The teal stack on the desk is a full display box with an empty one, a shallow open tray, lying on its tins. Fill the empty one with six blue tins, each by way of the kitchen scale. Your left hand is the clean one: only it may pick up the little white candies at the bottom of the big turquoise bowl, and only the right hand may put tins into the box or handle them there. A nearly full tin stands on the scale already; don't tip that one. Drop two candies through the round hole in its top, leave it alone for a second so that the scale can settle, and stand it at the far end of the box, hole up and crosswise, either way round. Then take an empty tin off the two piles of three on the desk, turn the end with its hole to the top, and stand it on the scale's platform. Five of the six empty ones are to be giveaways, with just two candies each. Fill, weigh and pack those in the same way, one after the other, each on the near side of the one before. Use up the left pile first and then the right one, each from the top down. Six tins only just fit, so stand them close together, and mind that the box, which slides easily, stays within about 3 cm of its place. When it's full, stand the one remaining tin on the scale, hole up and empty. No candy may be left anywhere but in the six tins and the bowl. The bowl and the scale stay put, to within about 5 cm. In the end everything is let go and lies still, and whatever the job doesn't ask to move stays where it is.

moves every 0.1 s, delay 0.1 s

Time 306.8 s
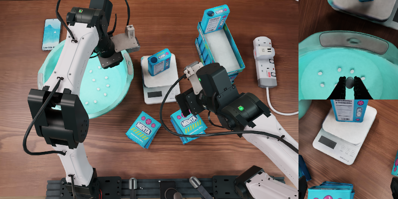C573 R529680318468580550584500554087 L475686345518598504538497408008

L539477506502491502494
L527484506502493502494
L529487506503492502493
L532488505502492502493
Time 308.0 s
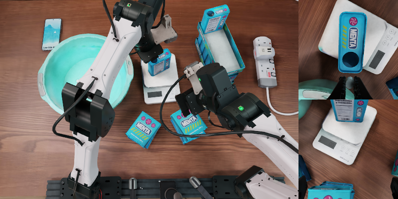C573 R529680318468580550584500554087 L501683348517598507552497415008

L505503505503498502493
L504505503502499502493
L503508501
L502510498499500503494
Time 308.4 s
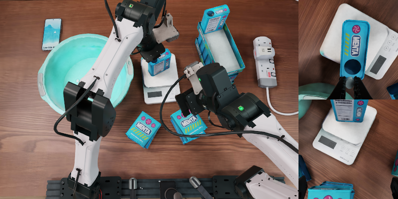C573 R529680318468580550584500554087 L502685349518598509553498415008

L502509498499500503493
L503505499500500503494
L503505499500500503494
L503504499
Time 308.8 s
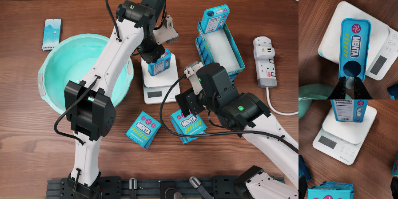C573 R529680318468580550584500554087 L502686349517598508553497415008

L502503499
L502503499
L501503500
hold
